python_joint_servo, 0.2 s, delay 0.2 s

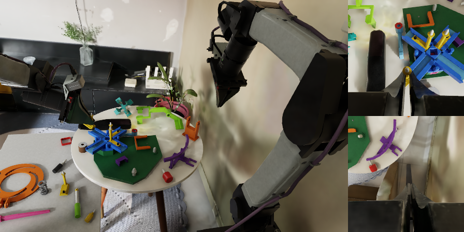R joints 2 78 85 -72 1 1, 270 -302 238, 42 0 -91, 1 -100 0, 1. L joints -14 126 90 -29 68 65, 417 56 87, -7 -94 -34, -100 8 -4, 6. Camera -269 -20 560, 80 -24 -55, -21 -97 11
right.servo_j([0.038, 1.358, 1.484, -1.264, 0.018, 0.026])
right.gripper.move(0.001)
left.servo_j([-0.245, 2.195, 1.567, -0.501, 1.184, 1.137])
left.gripper.move(0.006)

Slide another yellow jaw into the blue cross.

right.gripper.move(0.002)
left.servo_j([-0.247, 2.192, 1.570, -0.532, 1.165, 1.132])
left.gripper.move(0.000)
